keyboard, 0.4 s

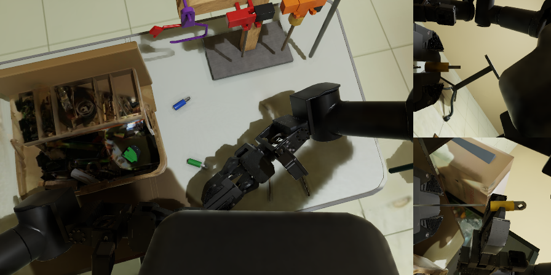R 9 718 17, -73 16 -67, -64 -51 57, 3. L 14 636 -38, 100 1 -8, -7 50 -87, 15. Camera 780, 0 97 23, 100 0 0

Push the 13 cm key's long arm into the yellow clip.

R> d2 r5 s2 x3 L> x15
